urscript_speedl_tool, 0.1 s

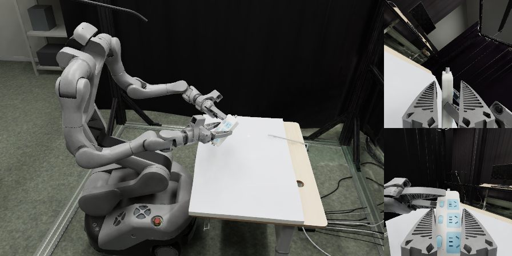R 160 894 1304, 82 18 54, 55 0 -83, 82. L 179 871 1342, 55 -1 -84, -51 -79 -33, 69. Base. Camera 1075, 0 56 83, 100 0 0

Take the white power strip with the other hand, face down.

speedl(in_tool([0.000, 0.000, 0.000, 0.00, 0.00, 0.00]), a=5) # right
rq_move(167) # right
speedl(in_tool([0.002, -0.001, 0.011, 0.00, 0.04, -0.02]), a=5) # left
rq_move(192) # left
set_base([0.000, 0.000, 0.00])
